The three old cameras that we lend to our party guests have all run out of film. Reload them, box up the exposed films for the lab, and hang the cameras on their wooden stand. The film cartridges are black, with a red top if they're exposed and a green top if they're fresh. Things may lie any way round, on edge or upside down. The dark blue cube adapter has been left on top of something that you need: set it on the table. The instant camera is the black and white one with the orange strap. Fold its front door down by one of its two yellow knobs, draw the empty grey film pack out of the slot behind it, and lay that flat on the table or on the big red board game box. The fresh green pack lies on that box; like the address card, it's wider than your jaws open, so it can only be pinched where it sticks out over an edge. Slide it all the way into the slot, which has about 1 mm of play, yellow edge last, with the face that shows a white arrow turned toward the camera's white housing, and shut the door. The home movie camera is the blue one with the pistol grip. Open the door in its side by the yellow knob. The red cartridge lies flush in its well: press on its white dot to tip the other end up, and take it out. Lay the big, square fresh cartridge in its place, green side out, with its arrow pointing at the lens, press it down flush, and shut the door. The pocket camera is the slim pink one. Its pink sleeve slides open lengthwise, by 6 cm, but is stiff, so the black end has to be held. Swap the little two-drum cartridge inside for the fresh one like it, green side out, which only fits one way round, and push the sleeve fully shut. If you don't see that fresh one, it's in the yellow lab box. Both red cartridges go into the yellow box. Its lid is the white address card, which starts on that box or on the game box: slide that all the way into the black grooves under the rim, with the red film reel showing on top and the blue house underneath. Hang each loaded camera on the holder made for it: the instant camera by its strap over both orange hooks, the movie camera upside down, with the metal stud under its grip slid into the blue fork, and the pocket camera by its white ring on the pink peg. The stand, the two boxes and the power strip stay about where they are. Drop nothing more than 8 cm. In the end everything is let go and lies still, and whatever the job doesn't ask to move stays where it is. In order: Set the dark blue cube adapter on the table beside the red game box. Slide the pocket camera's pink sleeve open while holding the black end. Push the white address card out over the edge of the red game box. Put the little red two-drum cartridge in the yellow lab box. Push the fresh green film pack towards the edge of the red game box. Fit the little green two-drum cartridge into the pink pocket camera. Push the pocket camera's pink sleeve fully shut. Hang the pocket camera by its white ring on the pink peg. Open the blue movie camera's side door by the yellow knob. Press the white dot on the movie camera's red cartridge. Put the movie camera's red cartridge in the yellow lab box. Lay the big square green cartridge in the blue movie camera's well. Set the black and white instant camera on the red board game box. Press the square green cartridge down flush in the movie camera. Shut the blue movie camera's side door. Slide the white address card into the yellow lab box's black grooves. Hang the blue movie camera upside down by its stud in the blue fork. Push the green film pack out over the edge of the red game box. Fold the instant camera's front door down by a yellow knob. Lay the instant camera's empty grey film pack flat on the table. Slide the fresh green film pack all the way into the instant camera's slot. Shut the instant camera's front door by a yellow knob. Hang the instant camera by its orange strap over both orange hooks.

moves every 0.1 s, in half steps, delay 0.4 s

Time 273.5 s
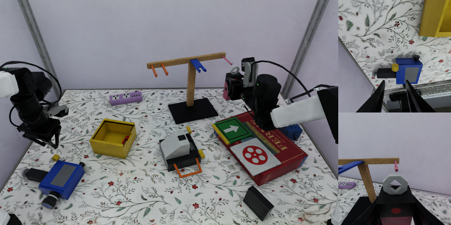C540 R561610430476501597597498524050 L402634365502600499597498476042

R504492519
R506492513
R506494509
R506496506
R506494506
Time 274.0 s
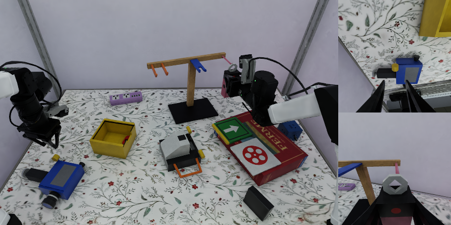C540 R559609433475501597597498525050 L402634365502600499597498476042

R506492506
R504494505
R501496503
hold
hold
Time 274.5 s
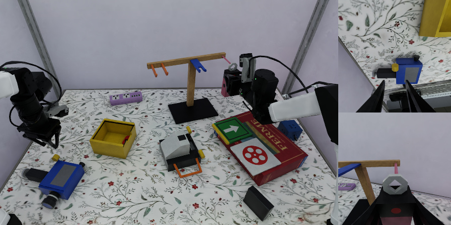C540 R560609435474502596596499526050 L402634365502600499597498476042

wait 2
R499500502
R498500503503502499490
R497498505
R497498505
R498494503
R497490501
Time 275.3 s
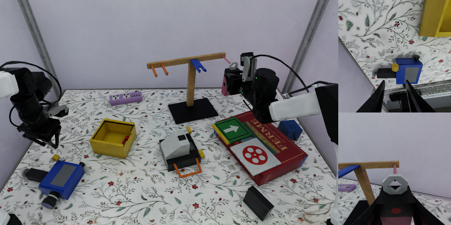C540 R560608435474501596596500526050 L402634365502600499597498476042

R497492501
R498492499
R498492499
R498494499
R498494499
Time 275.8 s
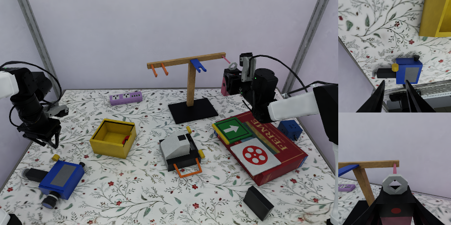C540 R560609436474501596596500526050 L402634365502600499597498476042

R500494500
R502494501
R502494501
R502496501
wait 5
R499500502
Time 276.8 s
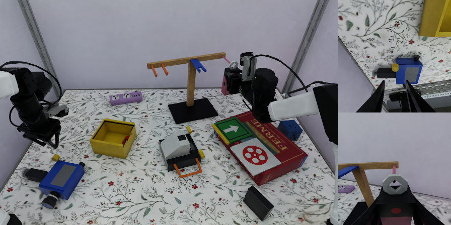C540 R560608436474500597597500526050 L402634365502600499597498476042

R497500505
R496500507497498501490
R496500507
R495504504
R494510501494498498490
R496514500494498498490
R497514501494498498490
R497514501494498498490
